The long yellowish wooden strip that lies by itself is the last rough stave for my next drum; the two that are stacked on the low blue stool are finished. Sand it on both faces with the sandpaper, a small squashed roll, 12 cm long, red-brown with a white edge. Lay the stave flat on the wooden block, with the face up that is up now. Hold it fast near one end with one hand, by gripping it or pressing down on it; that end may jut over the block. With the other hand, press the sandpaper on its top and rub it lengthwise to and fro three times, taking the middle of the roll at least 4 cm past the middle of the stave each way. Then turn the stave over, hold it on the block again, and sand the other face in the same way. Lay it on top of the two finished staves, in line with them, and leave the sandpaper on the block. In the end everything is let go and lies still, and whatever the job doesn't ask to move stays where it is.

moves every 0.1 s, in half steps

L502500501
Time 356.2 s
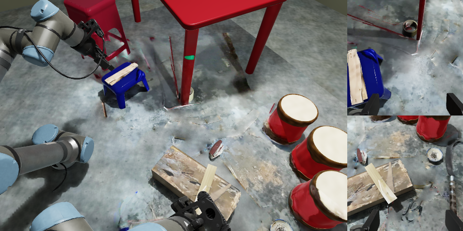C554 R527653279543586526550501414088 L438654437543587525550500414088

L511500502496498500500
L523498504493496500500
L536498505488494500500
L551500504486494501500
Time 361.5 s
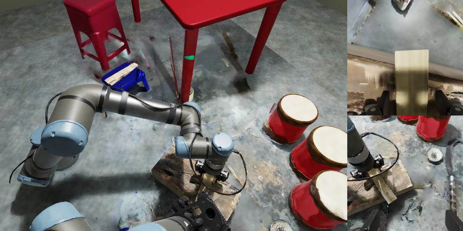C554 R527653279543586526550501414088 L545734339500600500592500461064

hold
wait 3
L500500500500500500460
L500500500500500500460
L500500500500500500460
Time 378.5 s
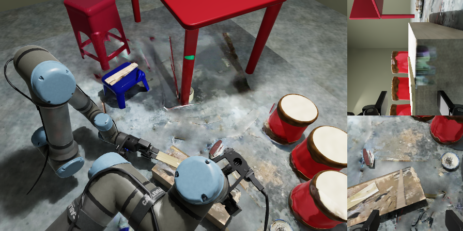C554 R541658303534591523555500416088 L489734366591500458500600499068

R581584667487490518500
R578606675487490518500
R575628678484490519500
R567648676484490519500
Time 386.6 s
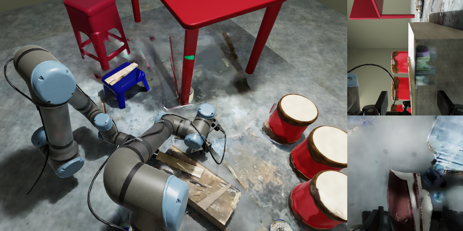C554 R539758390500600500559500420088 L489734366591500458500600500068

R500500500500500500460
R500500500500500500460
R500500500500500500460
R500500500500500500460
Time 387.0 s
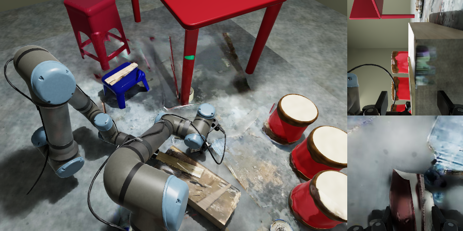C554 R539758390500600500559500420055 L489734366591500458500600500068

R500500500500500500460
R500500500500500500460
R500500500500500500460
R500500500500500500460
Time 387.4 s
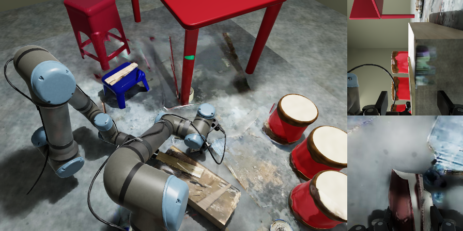C554 R539757390500600500559500420053 L489734366591500458500600500068

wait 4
R500488500
R500476500
R500466500
R500464500
R500464500
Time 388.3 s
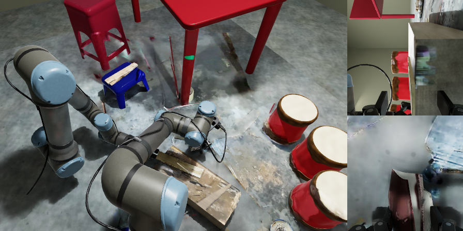C554 R539753390500600500559500420053 L489734366591500458500600500068

R500464500
R502462501
R502464501
R502464501
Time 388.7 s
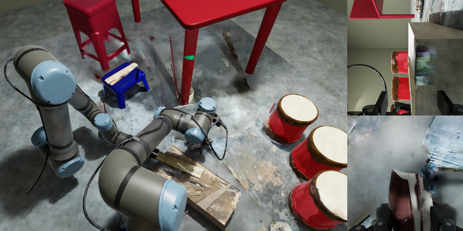C554 R539747390500600500559500420053 L489734366591500458500600500068

R500464500
R500462500
R500462500
R500464500
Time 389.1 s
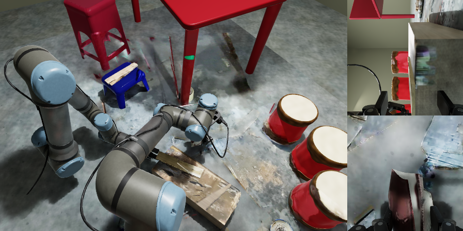C554 R539741390500600500559500420053 L489734366591500458500600500068

R500464500
R500464500
R500464500
R500464500
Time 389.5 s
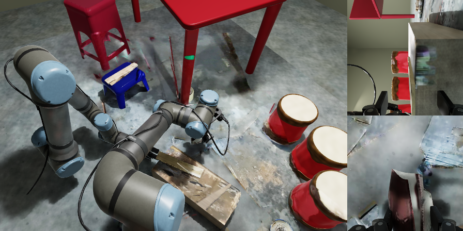C554 R539736390500600500559500420053 L489734366591500458500600500068

R500462500
R500462500
R500464500
R500476500
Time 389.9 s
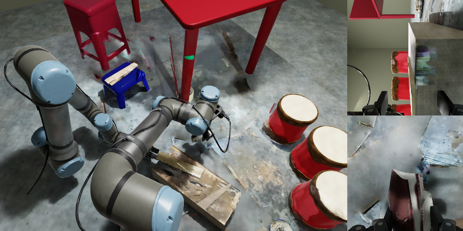C554 R539730390500600500559500420053 L489734366591500458500600500068

R500486500
R500494500
R500494500
R500496500
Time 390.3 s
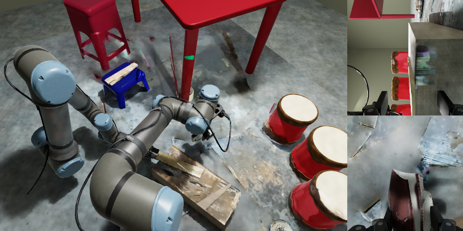C554 R539729390500600500559500420053 L489734366591500458500600500068

hold
hold
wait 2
R497500489497496501490
R488498461497486501490
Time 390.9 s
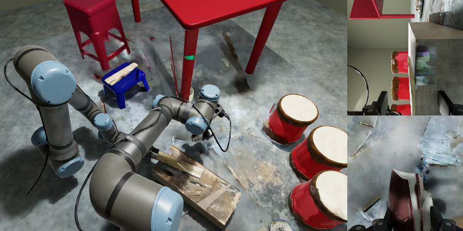C554 R539729390500600500560500420053 L489734366591500458500600500068

R476494421496472502490
R465494385496460502490
R458496362494452503490
R451502353495450504490
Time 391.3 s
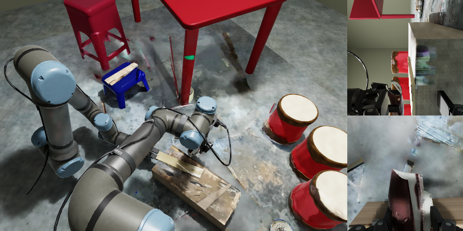C554 R531728368498600496579499438053 L489734366591500458500600500068

R453506362495454504490
R461508385497462505490
R473508424496474502490
R488504465499488502490
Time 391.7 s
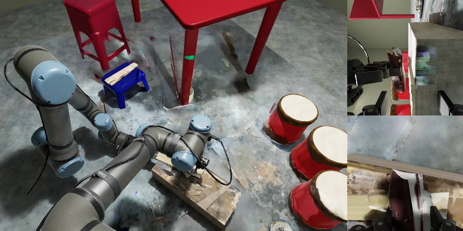C554 R525729349497600494590500457053 L489734366591500458500600500068

R498502492
hold
hold
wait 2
R501502503 L500502500493500496460
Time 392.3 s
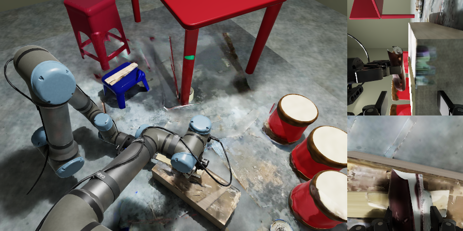C554 R525729349497600494590500457053 L489734366591499458500600499068

R502502504 L500502500485500494460
R501502505 L500502500482500492460
R501502503 L501500498479500492460
L499500497476498490466
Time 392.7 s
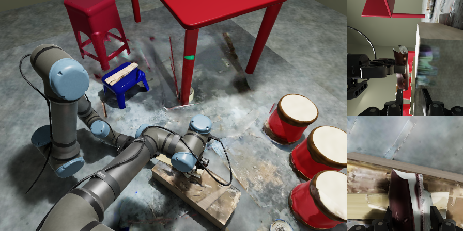C554 R525729349497600494590500457053 L489734366590490459506599488021

L499502497481500493473
L498502499492500498486
L500502500500500500495
L498502499500500500495
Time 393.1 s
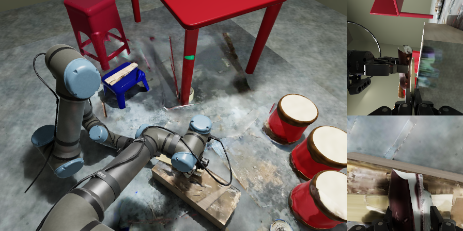C554 R525730349497600494590500457053 L489734366590485459508598483006

L500500500500500500495
hold
hold
hold
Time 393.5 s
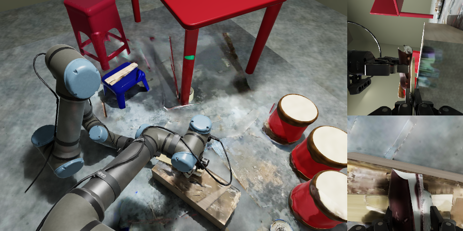C554 R525730349497600494590500457053 L489734366590485460508598483006

hold
R488502505
R478502510
R469504514
R470500515
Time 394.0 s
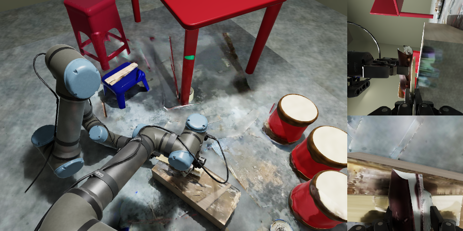C554 R521730351497600493591500458053 L489734366590485460508598483007

R469500514
R472500512
R472500512
R472500512
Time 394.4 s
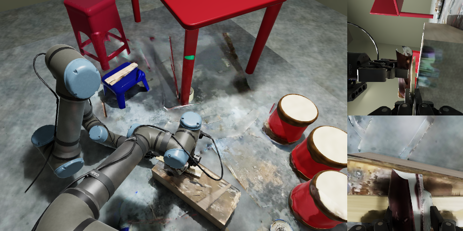C554 R516731354497600493591500458053 L489734366590485460508598483007

R469500514
R469502514
R469502514
R472500512
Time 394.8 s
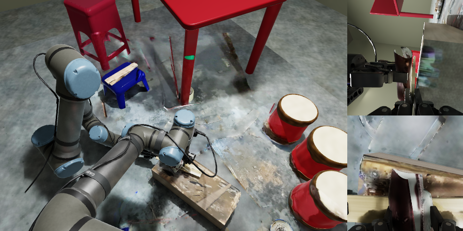C554 R511731356497600493591500458053 L489734366590485460508598483007

R472500512
R471500511
R468502511
R468502511
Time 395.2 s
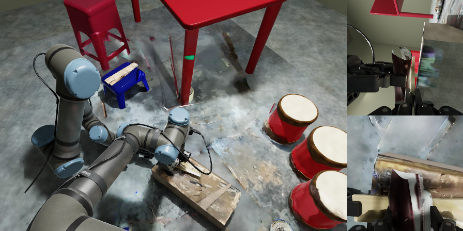C554 R507731358497600494591500458053 L489734366590485460508598483006

R500500500
R500500500
R528496488
R517500491
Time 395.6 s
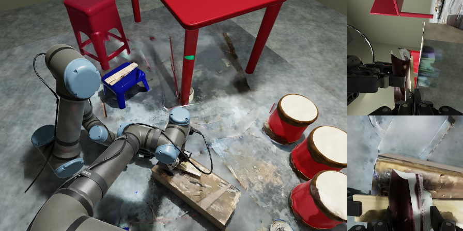C554 R508730358496600494591501458053 L489734366590485460508598483006

R510500494
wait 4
R502500497
R501498494
R491500499
R479504504
R471506511
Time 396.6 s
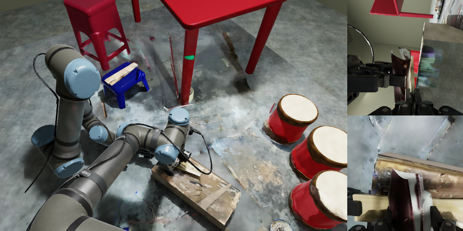C554 R506731358497600494591500458053 L489734366590485460508598483006

R467506513
R472504512
R493502500
R500500500
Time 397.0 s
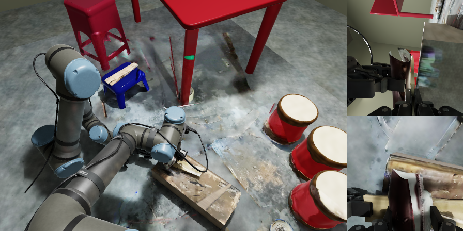C554 R503731360497600494591500458053 L489734366590485460508598483006

R500500500
R491500504
R491500504
R491500504
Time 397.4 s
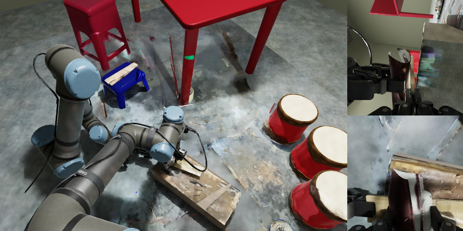C554 R502731360497600494591500458053 L489734366590486460508598483006

hold
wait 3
R499498497
R498494496
R510494492
